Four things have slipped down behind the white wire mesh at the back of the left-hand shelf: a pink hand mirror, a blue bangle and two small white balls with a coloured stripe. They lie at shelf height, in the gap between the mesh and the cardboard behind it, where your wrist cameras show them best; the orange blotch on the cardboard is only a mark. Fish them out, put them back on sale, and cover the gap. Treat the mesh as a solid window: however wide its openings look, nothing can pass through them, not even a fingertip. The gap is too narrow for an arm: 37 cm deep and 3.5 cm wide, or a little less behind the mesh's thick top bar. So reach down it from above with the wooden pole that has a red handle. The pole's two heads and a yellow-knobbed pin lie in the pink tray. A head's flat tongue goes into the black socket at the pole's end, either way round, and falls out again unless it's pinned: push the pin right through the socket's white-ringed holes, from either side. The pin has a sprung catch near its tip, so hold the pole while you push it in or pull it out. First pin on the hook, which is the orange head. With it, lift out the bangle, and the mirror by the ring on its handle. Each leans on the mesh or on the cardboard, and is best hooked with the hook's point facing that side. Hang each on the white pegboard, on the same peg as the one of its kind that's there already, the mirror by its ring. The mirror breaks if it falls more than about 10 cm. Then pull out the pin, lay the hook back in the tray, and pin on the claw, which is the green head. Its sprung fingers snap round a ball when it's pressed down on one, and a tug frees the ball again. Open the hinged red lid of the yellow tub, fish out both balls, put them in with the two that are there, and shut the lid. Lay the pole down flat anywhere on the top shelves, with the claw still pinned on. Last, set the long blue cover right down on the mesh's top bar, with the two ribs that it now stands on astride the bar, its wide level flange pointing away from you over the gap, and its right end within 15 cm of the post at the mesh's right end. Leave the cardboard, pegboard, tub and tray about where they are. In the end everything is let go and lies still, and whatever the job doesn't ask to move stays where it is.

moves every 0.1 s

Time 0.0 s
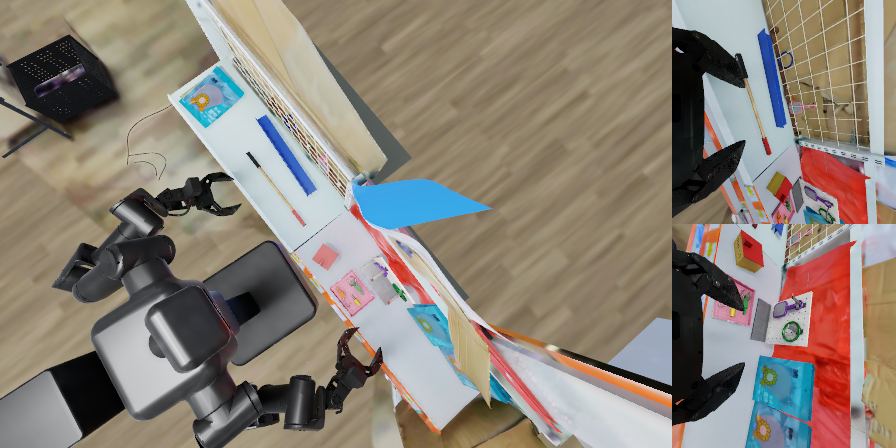C584 R532758183556558560574498432094e425749130 L417761310576560526531502405095e313720232

R497504504499495500460 L500503504501504504460
R494508507497490500460 L500507509502508507460
R492511507496489501460 L501507513503509508460e486490546
R495508504497493501460 L500505509502505505463e489488531
R495508505498493501466e506492480 L498506508502506506479
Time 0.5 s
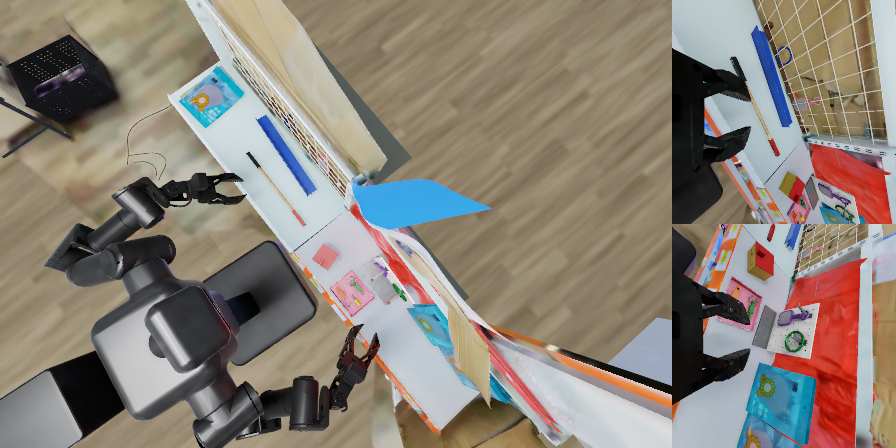C584 R529761186547560565583497444043e427747125 L417764314572567519519507402047e310717247

R493509508497490500476e508490476 L498508509502508508489
R493511504495489500487 L499508512502509509500
R495508504497493501495 L500504508502505505500
R495508505497492501500 L500504509502505505500
R493509508497489500500 L500507509502508507500
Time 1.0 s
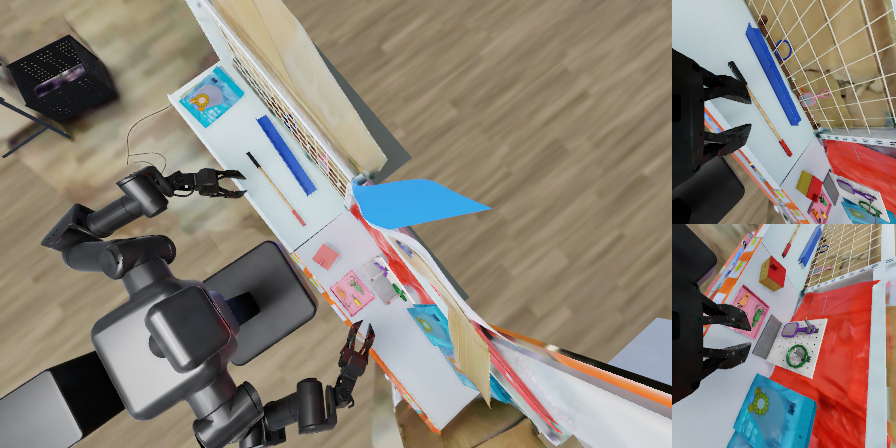C584 R526765190536564568591494458025e431744116 L417767318565574513506512401040e309714262

R492511508497488500500 L500508512502509508500
R494508504498493501500 L500506507501506505500
R495508504497493501500e511493489 L499506508502506505500e501486524
R493509508497490501500e515492487 L499508509502508508500e503483530
R492511508496488500500 L498509512502509509500
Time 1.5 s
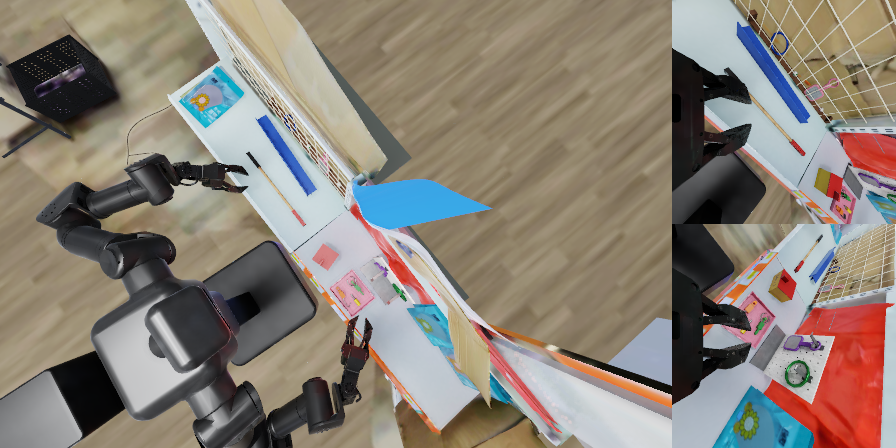C584 R523769193523567570596493475025e436740111 L417770323558581507490516402040e310707277

R495507505497493500500 L499505507502505505500
R495507505497493501500 L499506507502505506500
R494508507497490501500 L499508509502508508500
R493509508497488500500 L499510511502509509500
R496506505498492500500 L498507506501505505500
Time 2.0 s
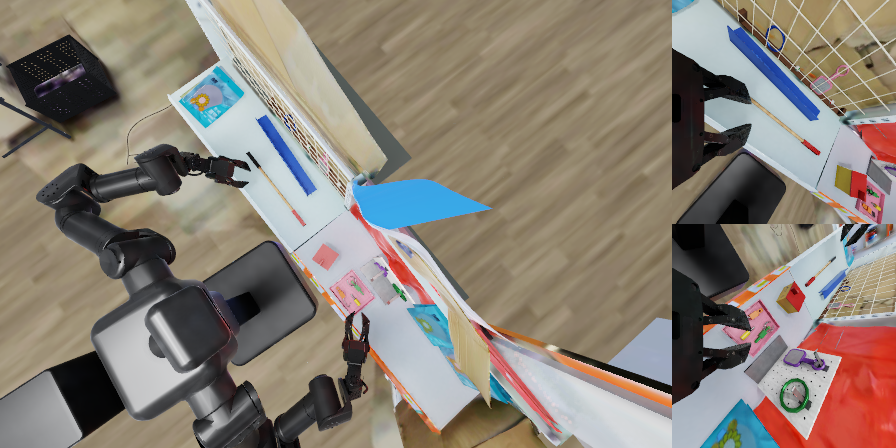C584 R520773196511571570599493491025e443737108 L417773328549587505477518404040e314702289

R495507505498493500500 L499507505501506505500
R494508508497490500500 L498509508501508508500
R492510509496488501500 L499509511502509509500
R496506505497493500500 L499506507501506506500
R496506505498493500500 L498507506501506506500
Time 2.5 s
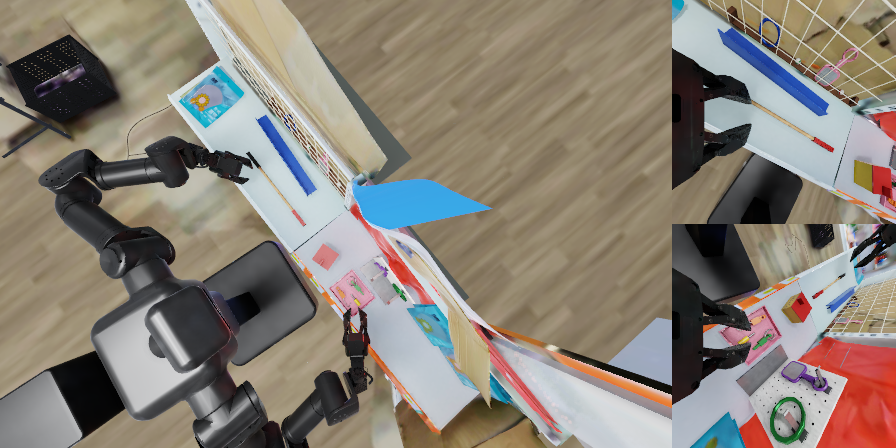C584 R517776199501574567600494506025e450735106 L417776332539592502463517409040e319696298

R494508507497490500500 L498509509502507507500
R494510508496488500500 L499510510502509509500
R497505506498492500500 L498507505501506506500
R497506505498493500500 L499507506501505505500
R494508507497490500500 L498509509501507508500
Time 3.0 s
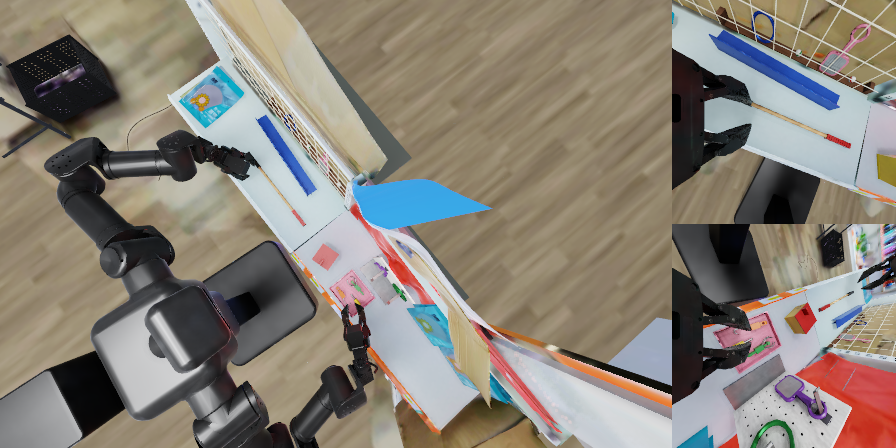C584 R514780203489577563597495523025e457733107 L417780336528596501450515415040e326692306

R493510508496488501500 L498509511502509509500
R497505505498493500500 L498506506501506505500
R498505505498493499500 L498507505501505505500
R496507506497491500500 L498508508502507507500
R496507507497491500500 L499508508502507508500
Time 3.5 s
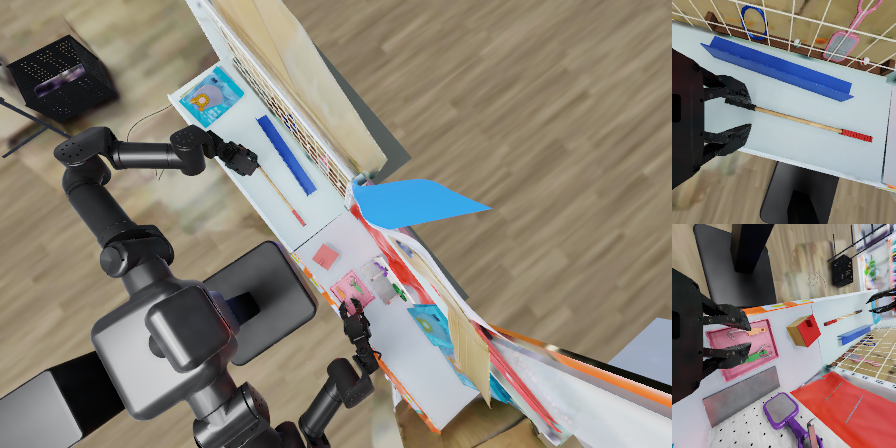C584 R511784206479579558593497537025e464732109 L417782340518598501439512422040e332689312

R497506506498492500500 L498508507501506507500
R496506505498493500500 L498507506501506506500
R498505505498493500500 L497506506501505505500
R497504505498493500500 L498506505501505505500
R499504504498495499500 L498505505501504505500
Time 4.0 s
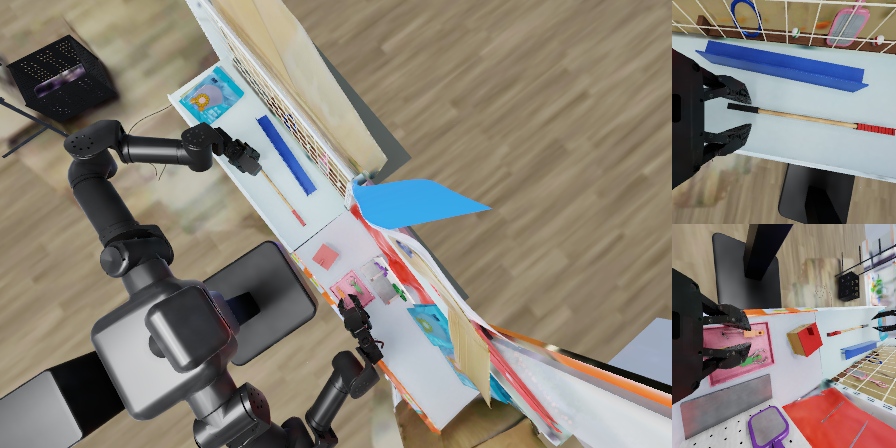C584 R509787208472581552587499549025e469731112 L417785344509600503431508428040e339686316

R498504504498495499500 L498505504501504504500
R498504503499495500500 L498505504501503503500
R499503503499496500500 L498504503500503503500
R500502501 L498504503500503503500
L498504504501503504500
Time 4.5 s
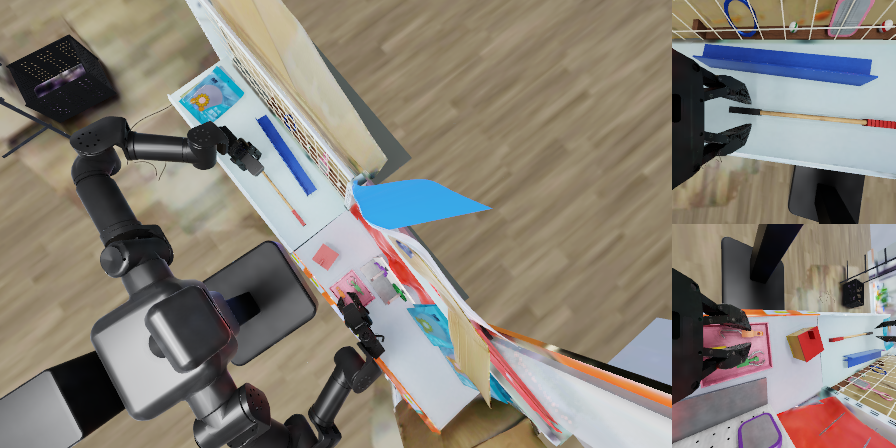C584 R508788210469582548584500555025e472731114 L417786346503600504426505433040e343685318

L498504503501503504500
L499504503500503503500
L498504504500503503500
L498504504501503504500
L498504503501503504500
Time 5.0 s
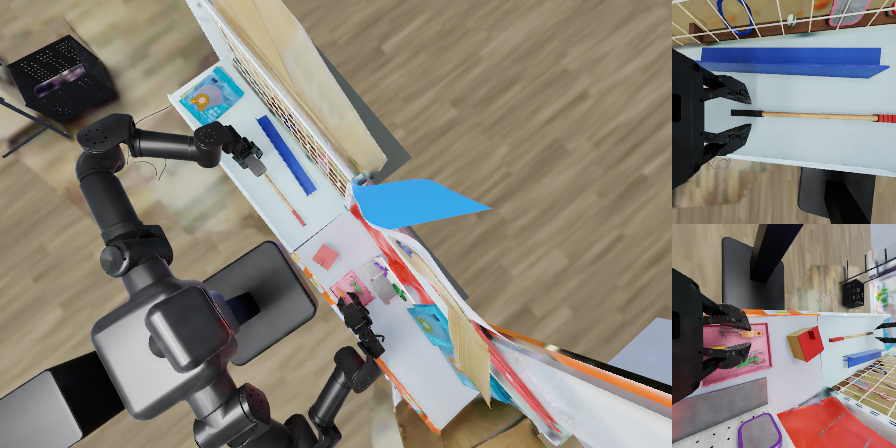C584 R508788210469582548584500555025e472731114 L417788348498600506422502438040e347684320

L498505503500503504500
L498504504500503503500
L498503502500512503500
L497502500499520502500
L497502500498532503500
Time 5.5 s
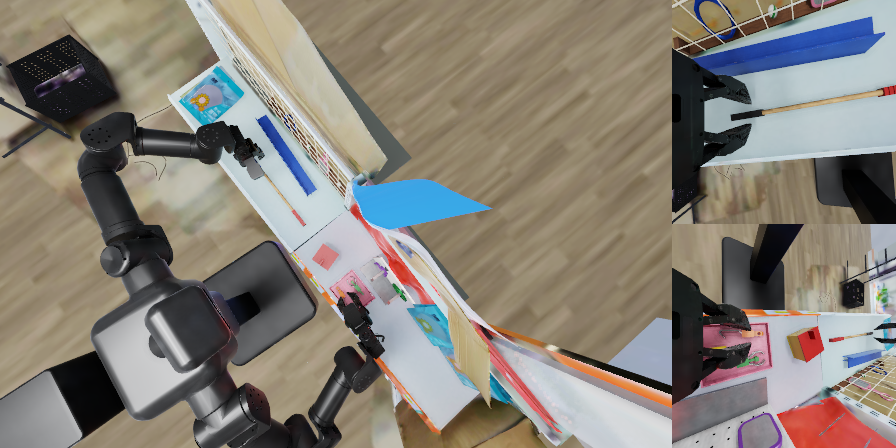C584 R508788210469582548584500555025e472731114 L417789349495600506408498460040e349684321

L497500502498542503500
L497500502498545504500
L497500503498545504500
L500499503497545503500
L499499503497545504500
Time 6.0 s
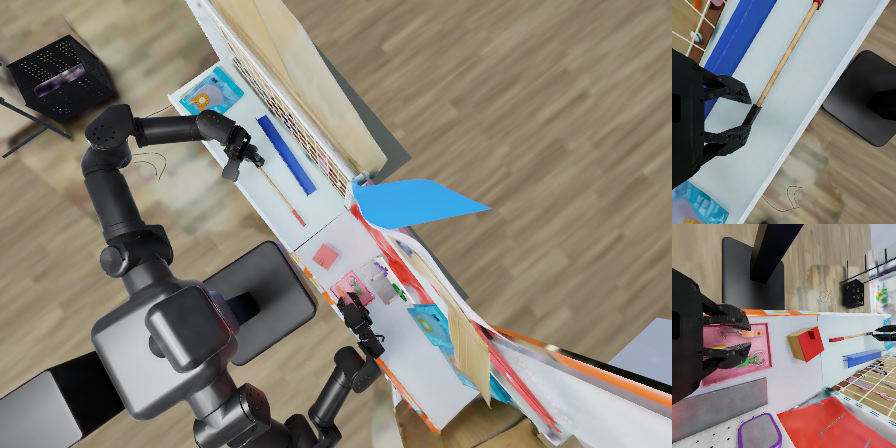C584 R508788210469582548584500555025e472731114 L417789349495600506407493535040e353683322

L499499503498545504500
L500499503498545503500
L501498502498545503500
L502497501498546503500
L503497499498546503500
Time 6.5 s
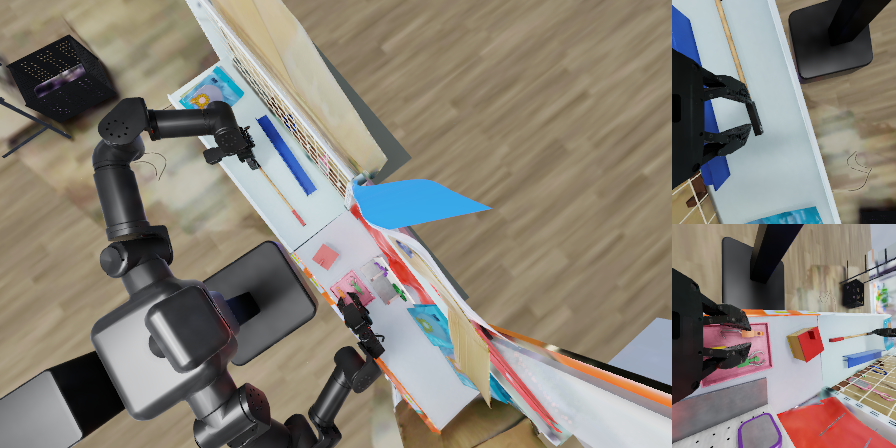C584 R508788210469582548584500555025e472731114 L416790351495600508472491596040e364678325

L503497498497548504500
L502498496497548504500
L500499496498534503500
L499499494497537503500
L499499497497544503500
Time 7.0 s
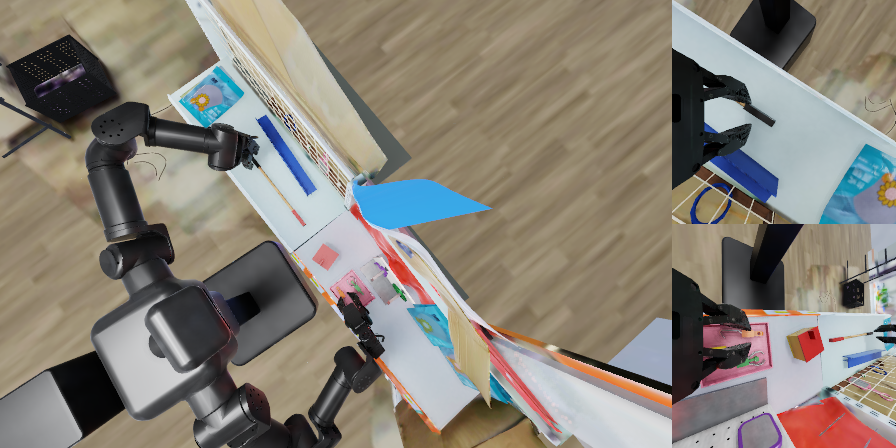C584 R508788210469582548584500555025e472731114 L418789351495600508542495591040e361675324

L497501496497547504500
L496501496498537503500
L497500498498526502500
L499500499499512501500
L499500502e503495500
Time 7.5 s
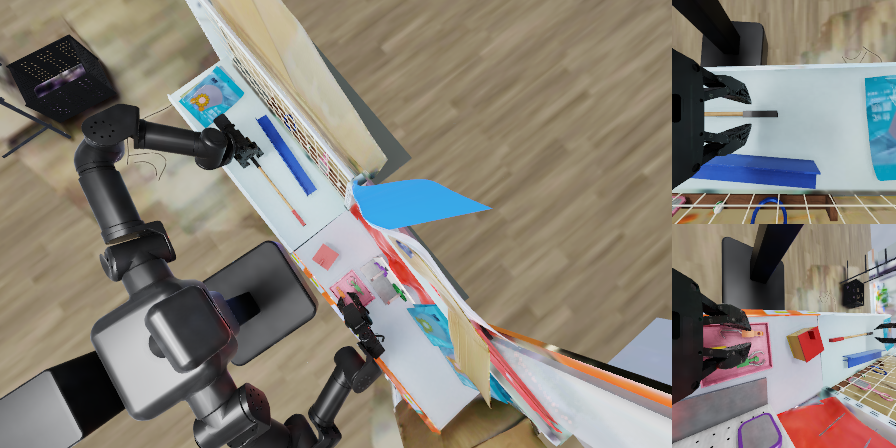C584 R508788210469582548584500555025e472731114 L417789349495600507580500560040e355674323

Le503495500
hold
hold
hold
R498503500500502500500 L500503501500500500487
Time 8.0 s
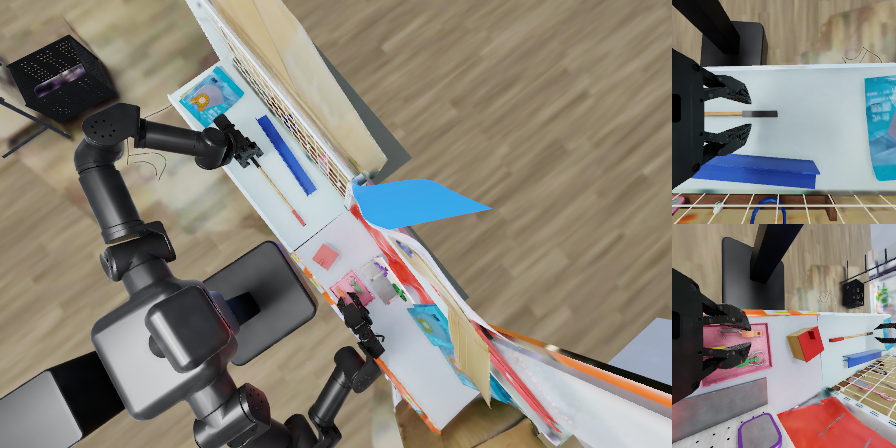C584 R508789210469582548584500554025e472731114 L417789350495600508580499560039e356673323

R496506500500504500500 L500507501500500500487
R495507499500505500500 L499509500500500500490
R496507499500505500500 L499508499e512493502
R497506499 L499507499e513491502
R499505500 L498506502
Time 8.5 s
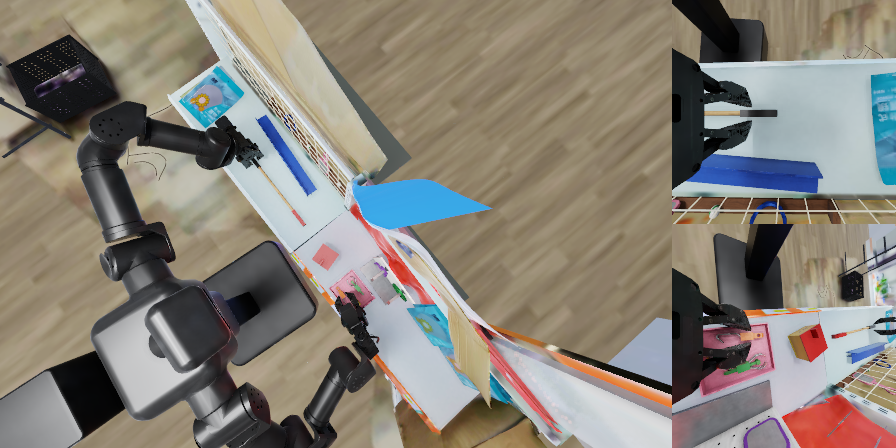C584 R507792210472582549587500549025e469732113 L417792350496600508580499560028e360671324

R501504500 L498506501
R501504500 L499506499
R500503500 L500504499
R501503501 L500504499
R502504501 L500505500
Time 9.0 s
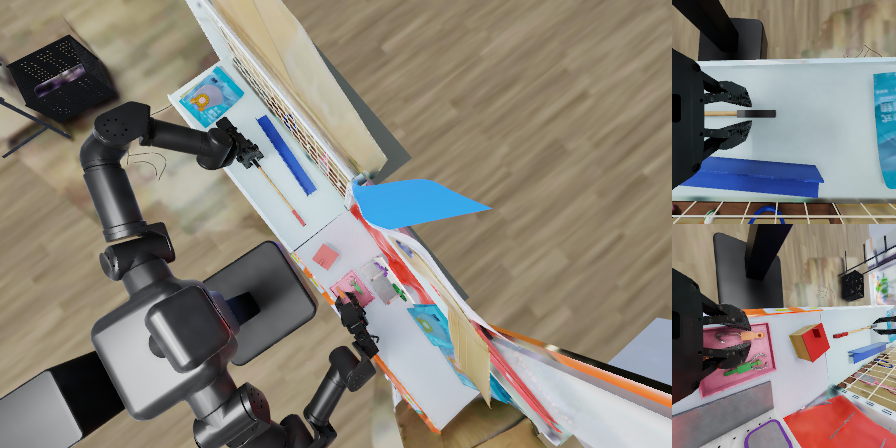C584 R507793210472582549587500549025e468733113 L417795350495600508580499560028e362672324

R503504502 L500505500e508498501
R503503501 L500505499e508497501
R502503501 L498503500
R501504501 L498503499
R500505501 L498503499
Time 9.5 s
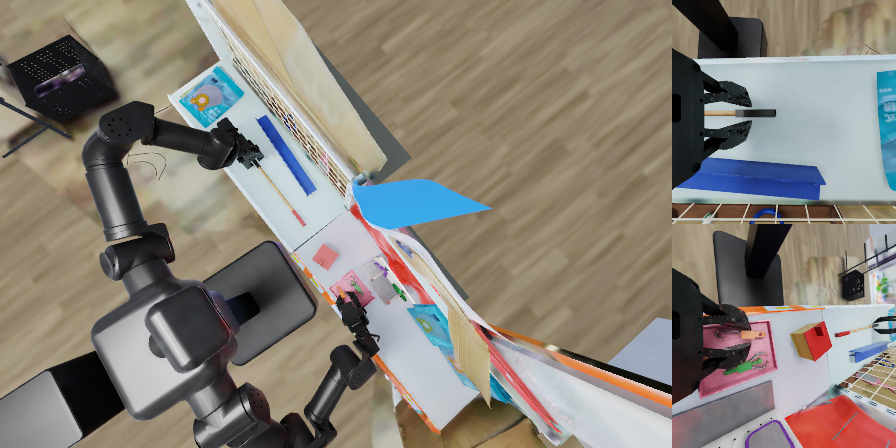C584 R508795210472582550587500549025e469733114 L417797350495600508580499560028e364671324

R500505500 L499502499
R500504499 L500501500500500500471
R500504499 L500501500500500500471
R499503500 L500500500500500500480
L500500499500500500484
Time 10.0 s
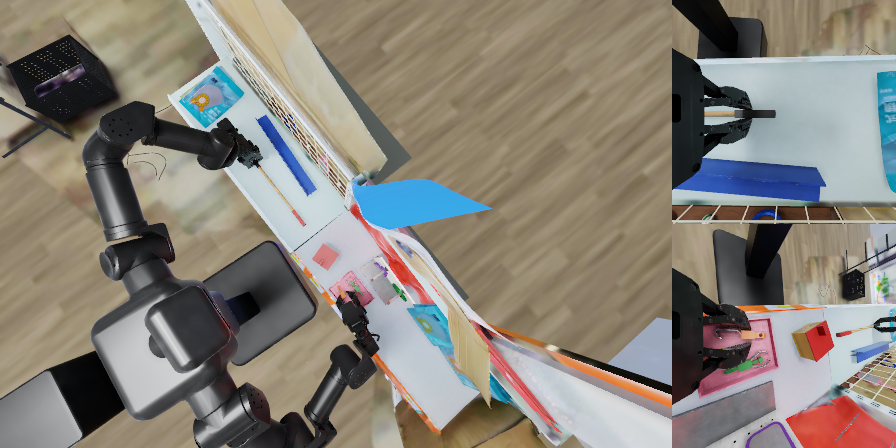C584 R508796210472582550587500549025e468734114 L417797350495600508580499560016e364671324

L500501499500500500484
L500500500500500500484
R500501499500500501475 L500500500
R500501499500500501475
R501501499500500500483
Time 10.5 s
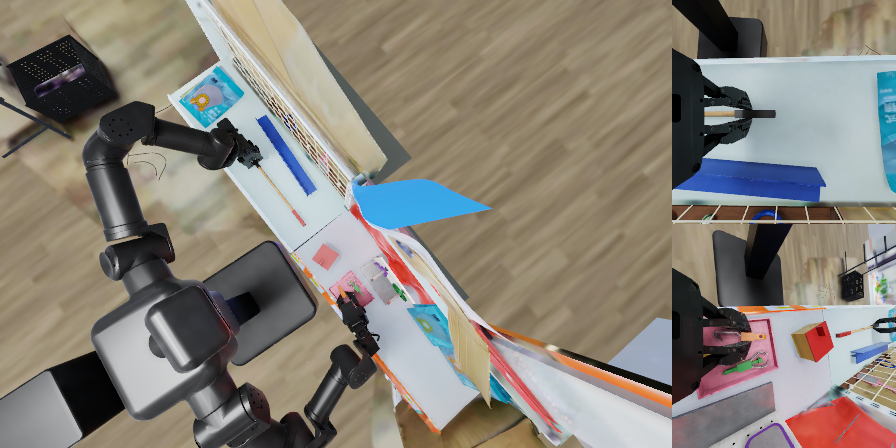C584 R507797210472582550587500549017e468734115 L417797350495600508580499560016e364671324

R501501499500500500484
R501501499500500500484 L500495499
L499489498
L499485498500499500490
L499484499
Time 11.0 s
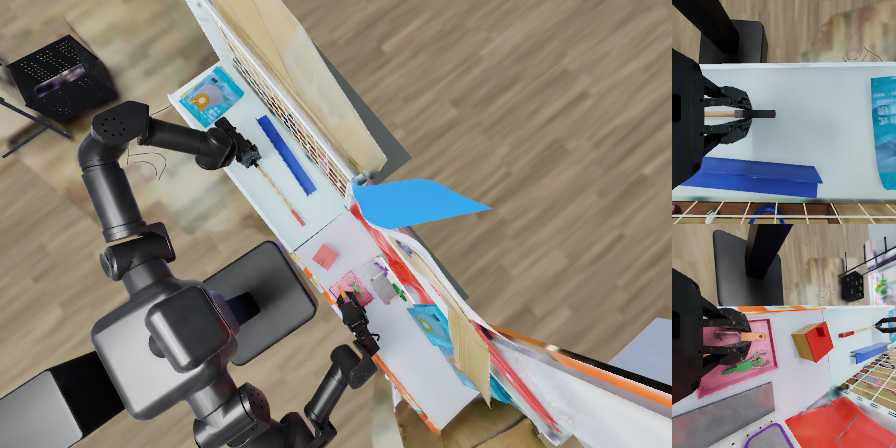C584 R507797210472582550587500550017e468734115 L416793349494600508580500560016e361670324

L500487499
R501496499 L496492496500497499490
R501491499 L492494492499495499490
R501488499 L491495490499495499490e489495496
R501487500 L492494491500496499490e490493496
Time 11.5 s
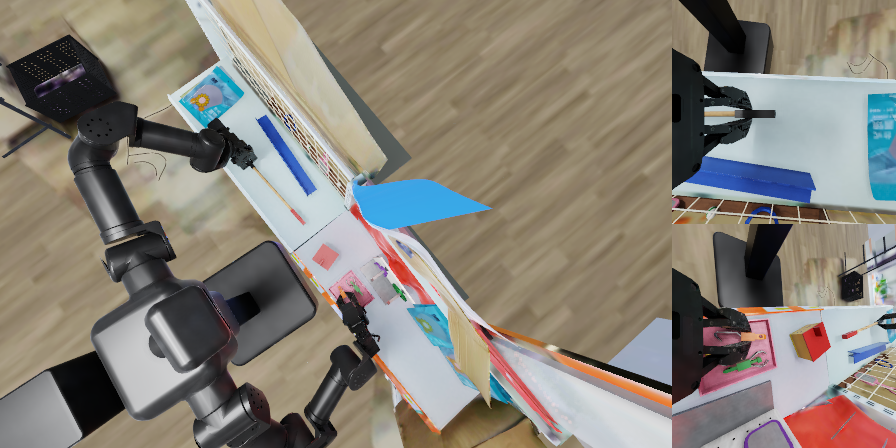C584 R507794210472582550587500549017e469733114 L413789346495600506576500565016e356669322

R501487500 L490493492500496499490
R502487500 L491493491499495499490
R502489500 L494494493500496499490
R500489503499500500490 L494495494500497499490
R498487506499501501490 L491496491499496499490
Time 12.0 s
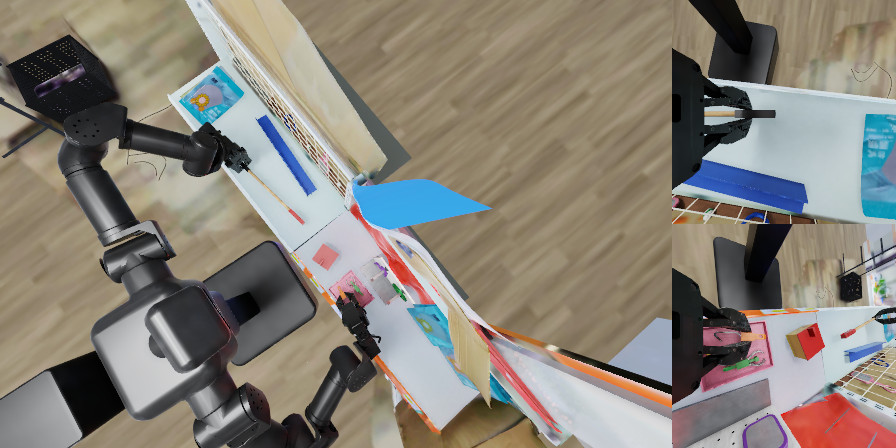C584 R507789210471582549587502549017e470732114 L408787342496600505571499570016e351666320

R498485509500500501490 L490495492500495499490
R498486509500500502490 L490495492500496499490
R498486509499500502490 L490495492500496499490
R497486510 L490495491500495500490
R497486510500500501490 L490495491500495500490
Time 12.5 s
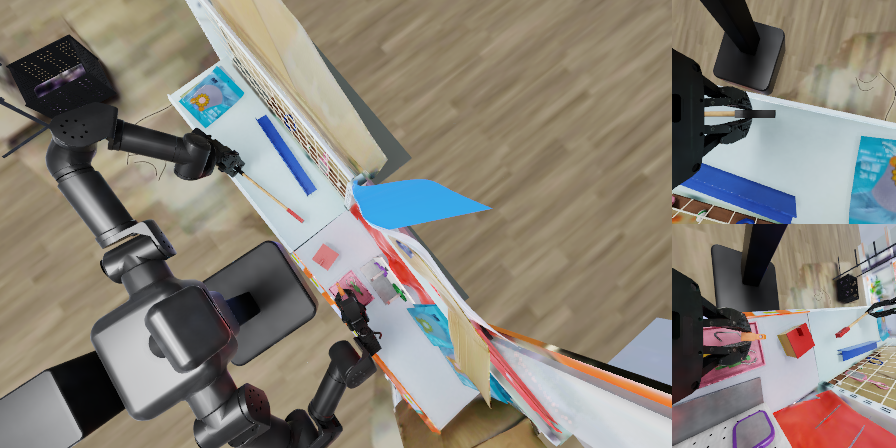C584 R505783215468582548587506548016e473733117 L403785337496600504564499577016e349661318

R497488508 L493496493500497499490
R498488508499500501490 L491496493500497499490
R497487508499500502490 L490496491499496499490
R498485510 L490496491499495500490
R498485510500500501490 L490496492500495500490
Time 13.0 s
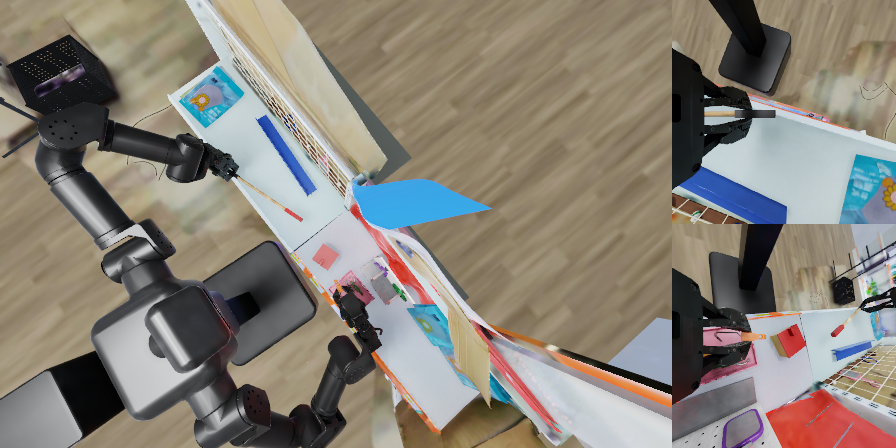C584 R503777218466582547588509547016e477732121 L398783333497600503557499582016e347656315

R497486509499500502490e515492506 L490496491500496499490e499486494
R497486509e516490505 L489496491500496499490e499485493
R500486508499499501490 L488496491500495500490
R499488507 L491497492499496500490
R499488508500500501490 L491496493499496499490
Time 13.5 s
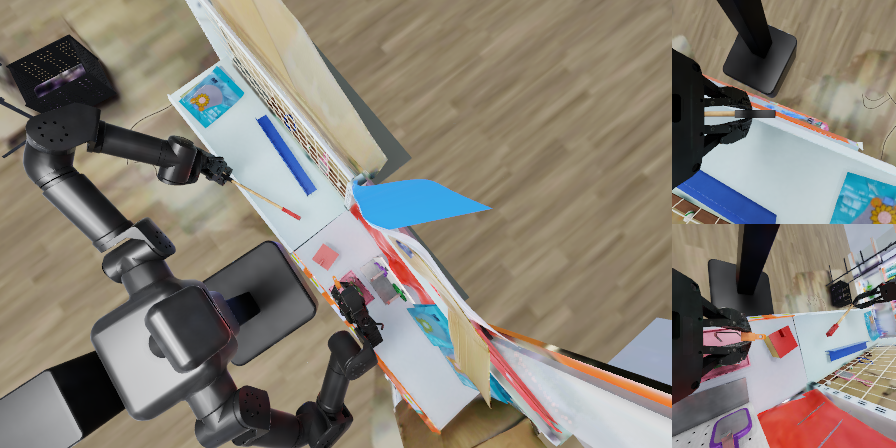C584 R502771222463581545587513547016e483730124 L393781329498600502551499586016e345650313

R497487508499500502490 L490496492500496499490
R496486509e514491507 L489496491500495500490
R497485510500500501490e514489507 L490496490499495500490
R499485508499500501490 L490496491500496499490
R499486508499500501490 L490496491500496499490
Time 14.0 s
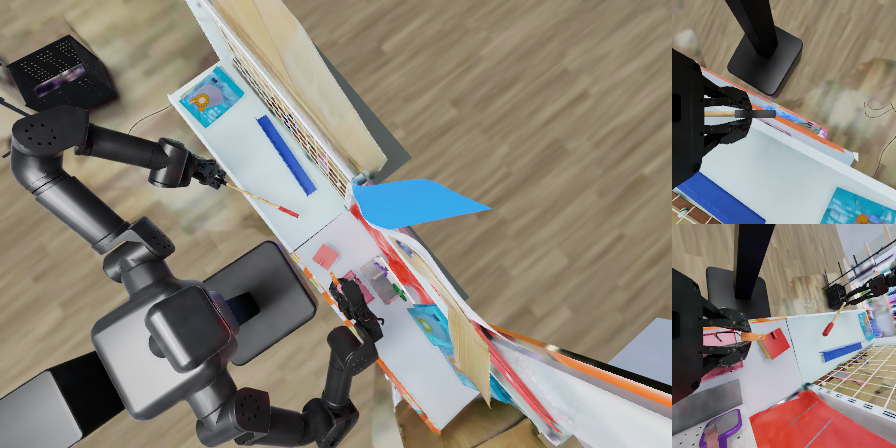C584 R500766225461581544587517547016e487727128 L388780325499600502544499590016e343646309

R497486509499500502490 L488496490499495499490
R498488508 L491497493500496499490
R498490509500500501490e511490507 L495498496500496500490
R496491511499500502490e512489509 L500499498500496500490e503498500
R498490510498500502490 L501500500500496500490e503499501
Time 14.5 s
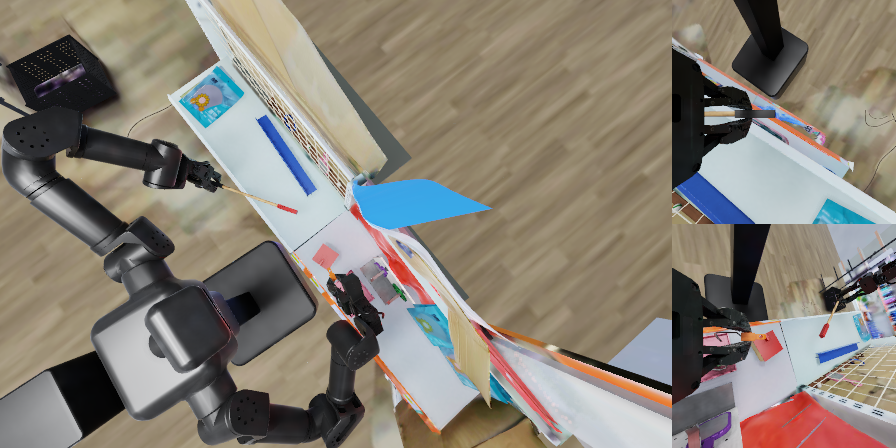C584 R497761230457580542586522546016e493724133 L385779322500600501536499593016e342643307

R497489512499500502490 L500500501500496500490
R495489513499500503490 L500500501500495500490
R496491511 L501500501500496500490
R496496511499500502490 L502499501500494500490
R494500512499501503490e507494511 L501499501500491500490
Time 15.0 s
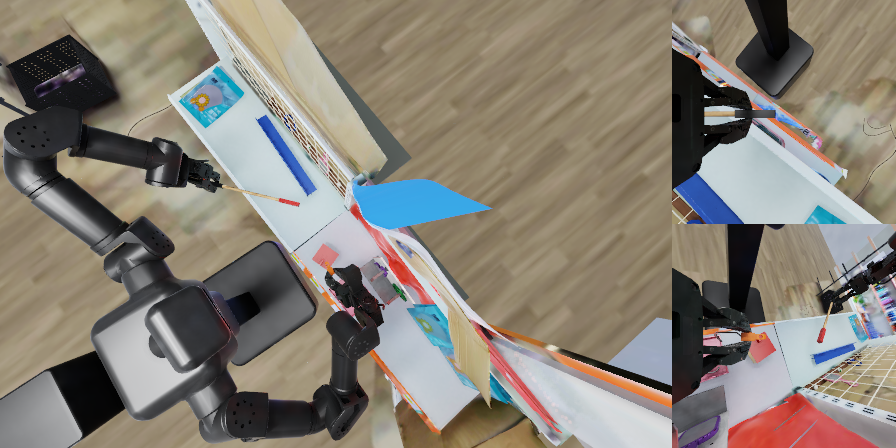C584 R495758236453579540585527545016e496722140 L384779322499600500526500597016e342644307

R493502514499500504490e507494513 L502500502501491499490
R496501513498500503490 L502500502501491499490
R495502514498501503490 L501500500500490500490
R496500510 L501500501500493500490
R497503509500500502490 L503499502500495499490
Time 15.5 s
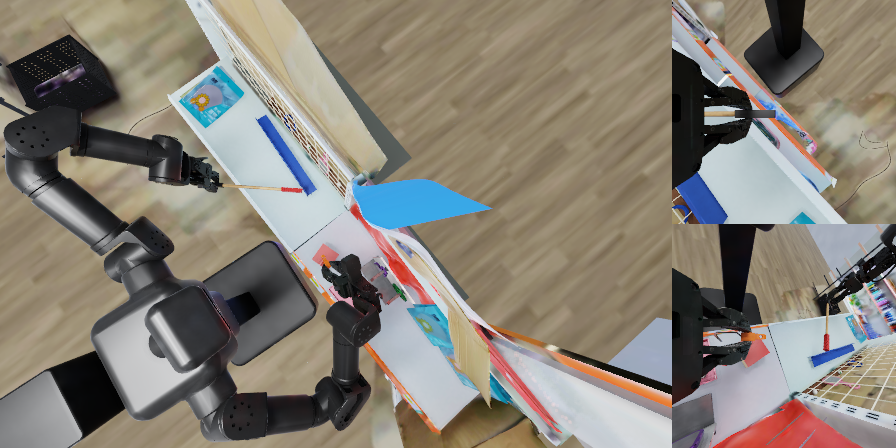C584 R492759241450577539584533543016e497722146 L384779322499600500511500599016e341646308

R497507509499500502490 L502499501500494500490
R495509510499500502490 L501500501501493500490
R496509511499500502490 L502500501501493499490
R496509511499500503490 L501499501500493500490
R496509511499500503490 L500500501500493500490e503498501
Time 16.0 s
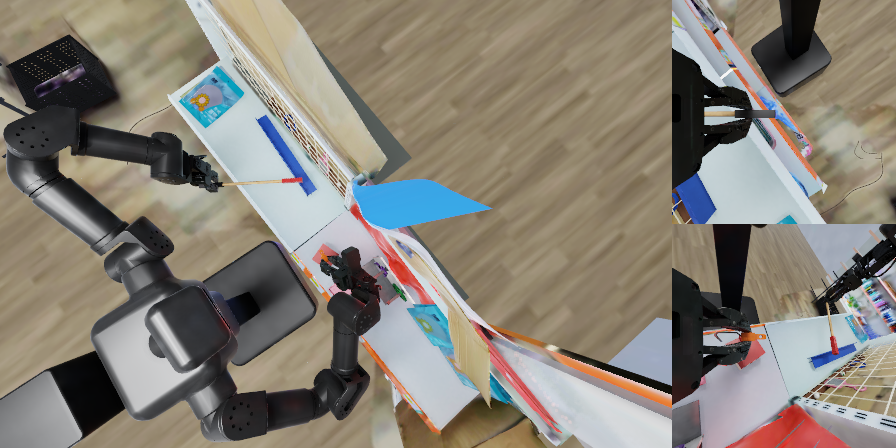C584 R490764246446576537582538543016e497723151 L384779322499600500498499600016e340647308

R496509511499501502490 L501500501500493500490e503498501
R497506508 L498500501500495500490
R496506507499500502490e501498507 L500500501500496500490
R497508508499500503490e501498508 L500500500500494500490
R497509510499500502490 L501500501500493500490
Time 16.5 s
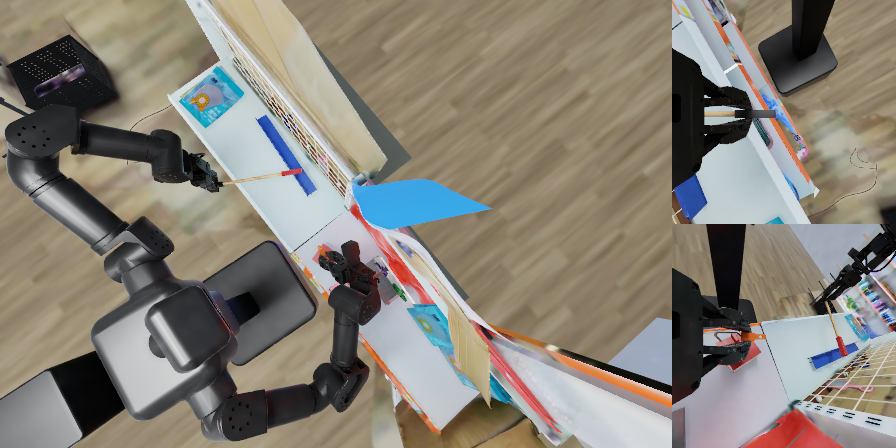C584 R488768250444574536581541541016e496724155 L384779322499600500488500599016e341646308

R496509510499500502490 L501500501500493500490
R495509510499500502490 L501500501501494500490
R496509510499501502490 L501500501501494500490
R495509511499500503490 L501500501500493499490
R496508509 L501500501500494499490
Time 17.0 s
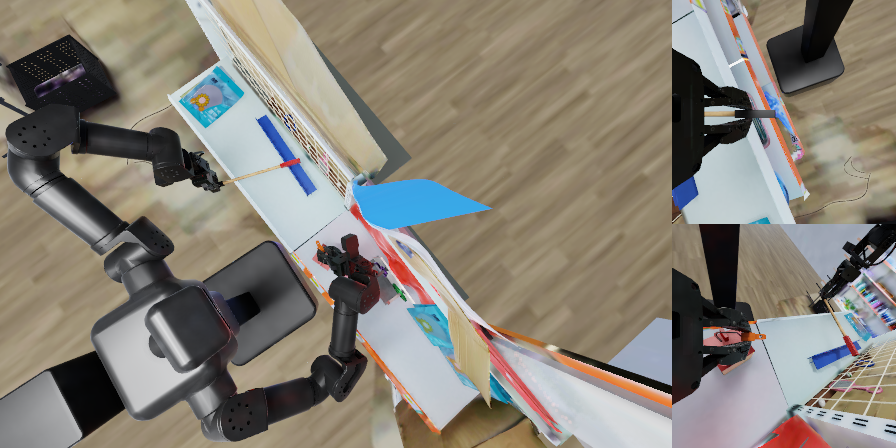C584 R486773255441573535579546540016e495726161 L384779322500600500476500597016e341647308

R496506510499500502490 L500499501500494500490
R495504512 L500499501500493500490
R494504513499500501490 L500500502500493500490
R494504513 L500500501500493500490
R495505513500501501490 L500500501501493500490
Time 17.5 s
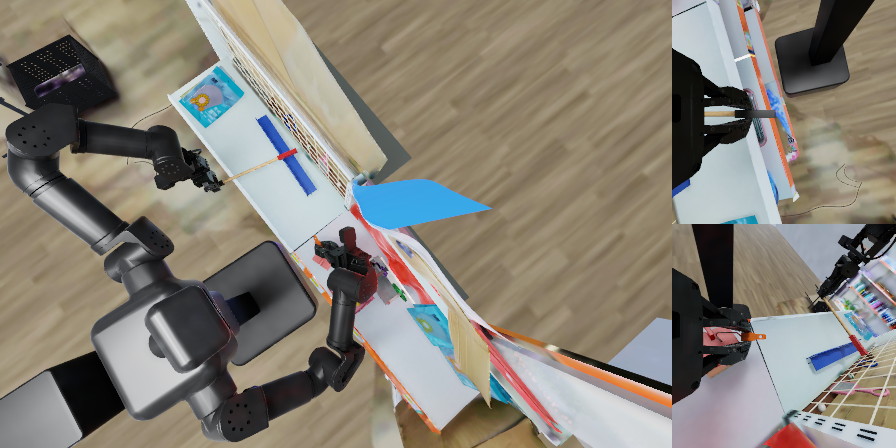C584 R483777261439572534578549539016e493726167 L384779322500600500463500593016e340647308

R495505513500501502490 L499500500500492500490
R494505513 L499500501500492500490
R497502509 L500500502501496500490
R499499504 L500500501500488500490
R502499501 L500500500500478500490
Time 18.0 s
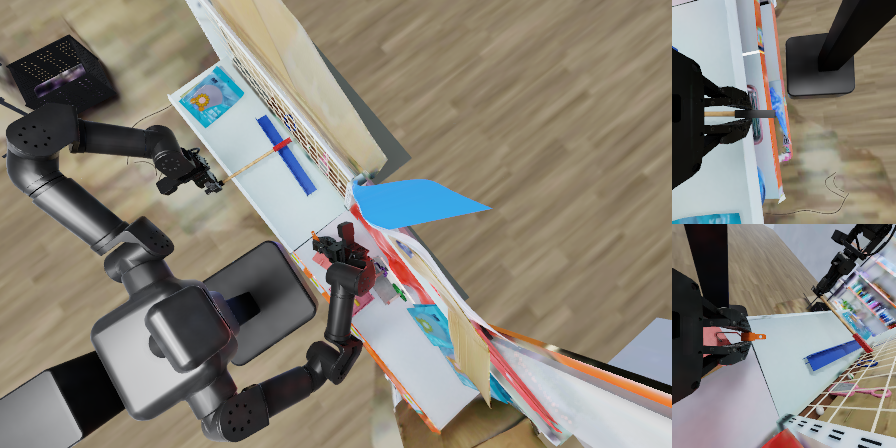C584 R481779264438571534578550538016e492727171 L385779321500600500446500584016e340647308

L499500503501475500490
Re504495500 L498500501500475500490e503493497
Re505494500 L498500501500474500490e503492497
R503499499 L496501501500474501490
R502499500 L496501499500475501490
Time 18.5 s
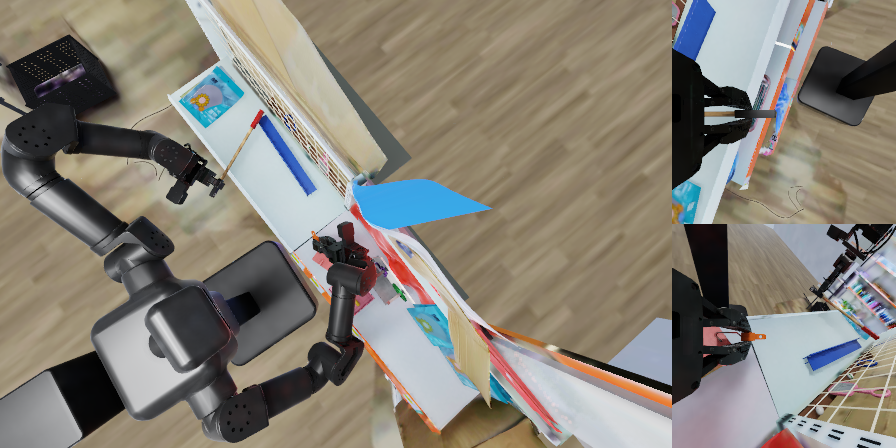C584 R481779265438571534578550538016e493726171 L385779322500600500413500549016e340644306

L497500500500475501490
L499500499500475500490
L499500500500475500490
L499500499500480500490
L499500500500486500490
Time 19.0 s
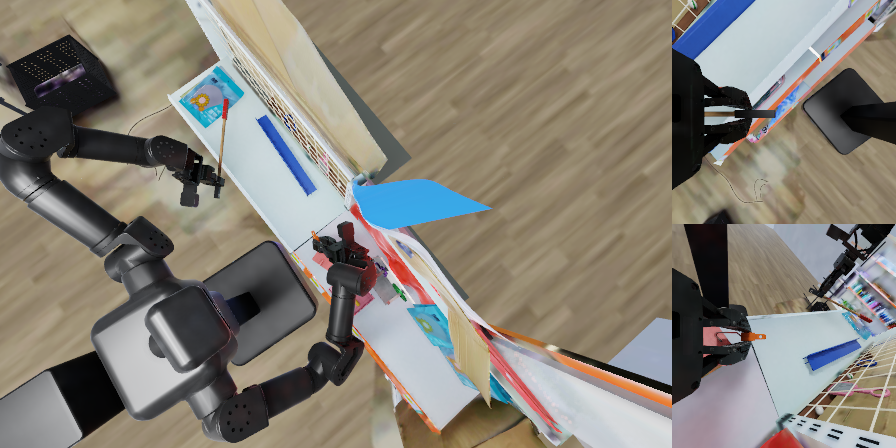C584 R481778265438571534578550538016e493726171 L384779322500600500400500509016e338644305

L505500497500492498490
L511500496501497496490
L515500493501498495490e502498500
Re504495500 L515500493500498495490e502499501
Re505494500 L513500493500499496490
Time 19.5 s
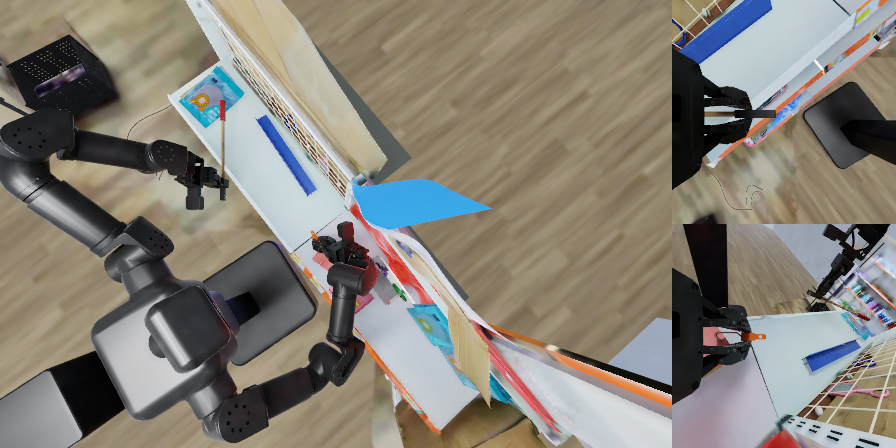C584 R481778265438570534578550538016e493725171 L390779320506600501400506502016e338644305

R502500499 L514500495501499495490
L516500494500499495490
L512500494500499496490
L513500495501498496490
L513500494501498495490
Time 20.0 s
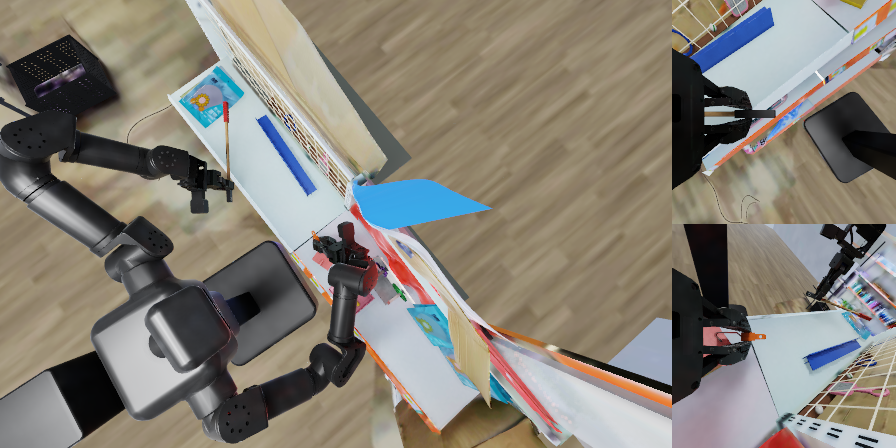C584 R481778265438571534578550538016e494724170 L396779317514599503401514500016e337645305

L515500493500499495490
L514500493500499495490
L516499494500498495490
L515500493500498495490
L515500494501498495490
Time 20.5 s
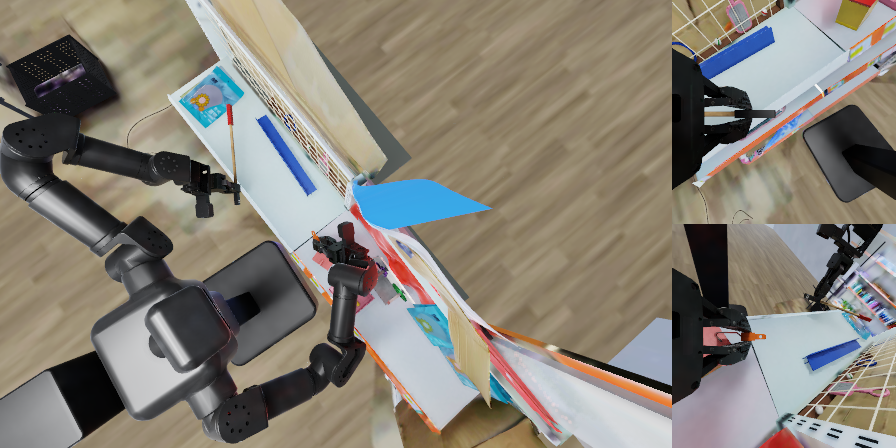C584 R481778265438571534578550538016e494724170 L403779315522597504403523496016e336647306

L512500494500499496490
Re504495500 L513500494500499495490
Re504495500 L514500494501499495490
R503500499 L514500493500499495490
L515499493500498495490
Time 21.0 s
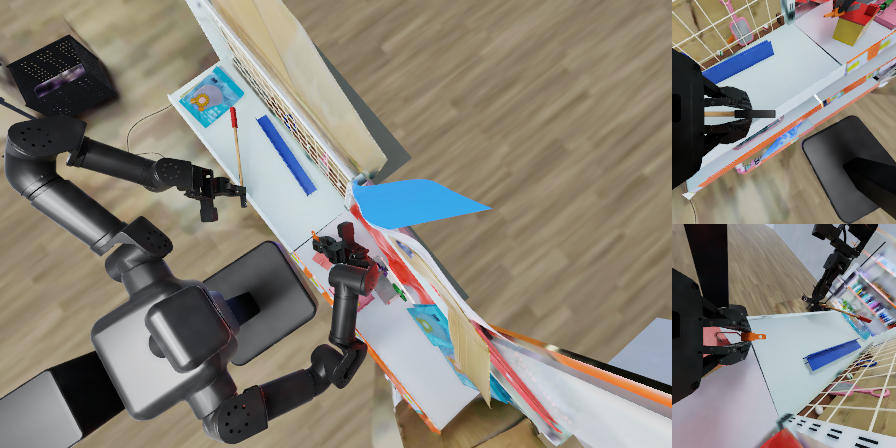C584 R481778265438571534578550538016e495723170 L410779312530595506405531494016e335650307

L514500494501498495490
L515500492500499495490
L514500493500498495490
L513499495500498496490
L512500493500499496490
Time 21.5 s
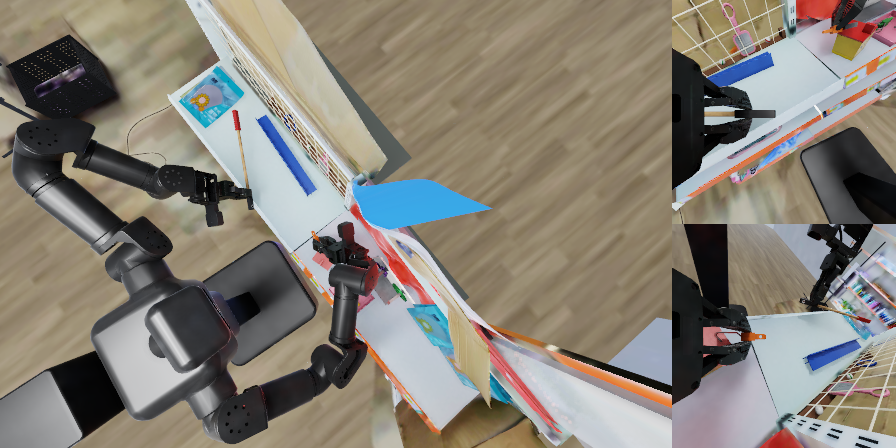C584 R481778265438571534578550538016e495723170 L417779310537592508408538491016e335655309

L514500494501499495490
L515500493500499495490
L514500492500499495490
L514500493501498495490
L514501492500498495490
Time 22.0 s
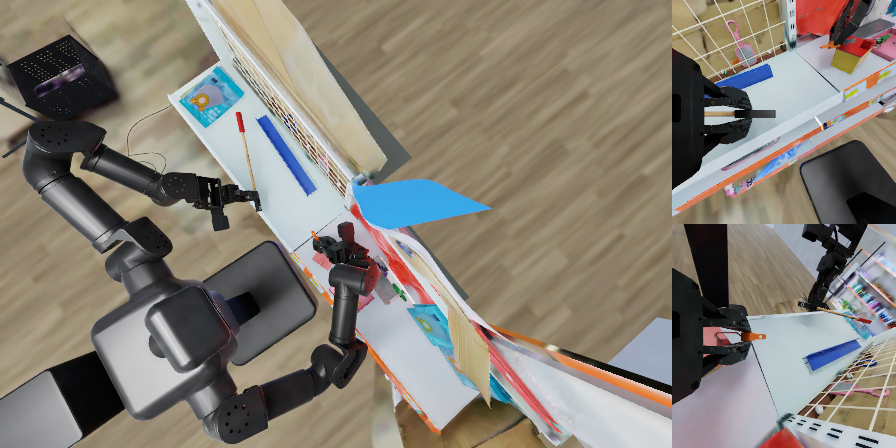C584 R481778265438571534578550538016e495723170 L423778308545589511412546490016e335660311

Re503495501 L514501491499499495490
Re503495501 L511500493500499496490
R502500500 L511500493500499496490
L513501493500499496490
L514501493500498496490
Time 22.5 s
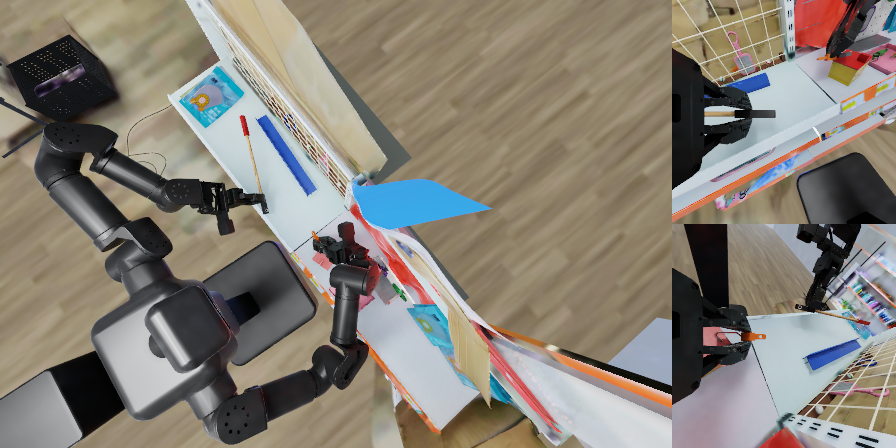C584 R481778265438571534578550538016e496722170 L430779305552585512416553487016e336667313

L514500492500498495490
L514500491500499495490
L513501492500499495490
L513501492500498495490
L510501493500498497490
